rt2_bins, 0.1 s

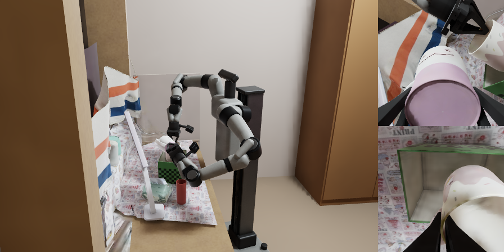R 336 -57 201, -1 -5 -100, 43 90 -5, 4. L 405 138 255, 7 -99 10, -46 -12 -88, 65. Base. Camera 836 1590 930, -32 -88 -34, -94 34 0

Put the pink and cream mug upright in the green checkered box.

0 125 131 119 130 130 135 255 128 128 128 128 128 128 184 128 128 128
